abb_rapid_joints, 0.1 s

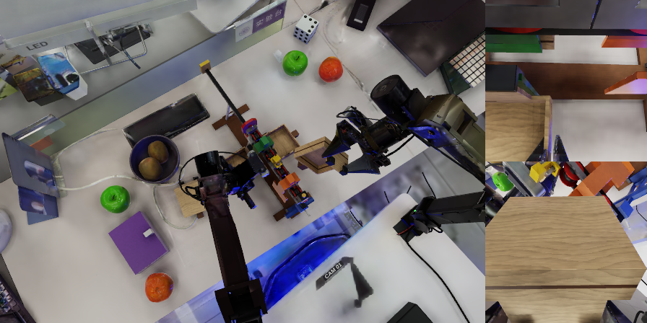R joints 13 84 101 -79 -43 76, 279 -118 314, 15 74 -66, -74 -36 -57, 62. L joints -24 129 112 -60 36 68, 402 13 78, -11 -60 -79, -99 11 5, 5. Camera 277 158 1062, 17 -16 -97, -63 -77 1
T_ROB_R: MoveAbsJ [13.4,83.7,101.2,-78.9,-43.4,75.6], vmax, fine, tool0;
T_ROB_R: g_MoveTo 61.6;
T_ROB_L: MoveAbsJ [-23.7,129.1,111.9,-59.6,35.9,68.4], vmax, fine, tool0;
T_ROB_L: g_MoveTo 5.2;

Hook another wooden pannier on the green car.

T_ROB_R: MoveAbsJ [17.0,83.9,99.3,-72.1,-48.2,83.5], vmax, fine, tool0;
T_ROB_R: g_MoveTo 20.4;
T_ROB_L: MoveAbsJ [-23.8,128.8,111.7,-59.5,35.4,68.2], vmax, fine, tool0;
T_ROB_L: g_MoveTo 16.6;
